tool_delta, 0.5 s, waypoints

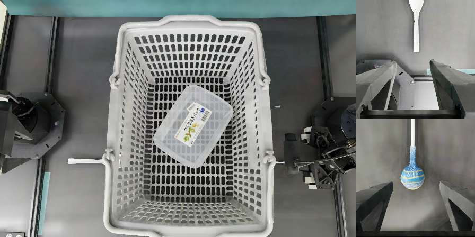R 314 748 61, -15 99 1, 3 0 100, 46. L -308 501 66, 29 96 0, 0 0 -100, 36. Camera 795, -3 97 24, 100 3 0

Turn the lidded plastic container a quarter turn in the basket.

R523498321501510502501 L500500500500500500501
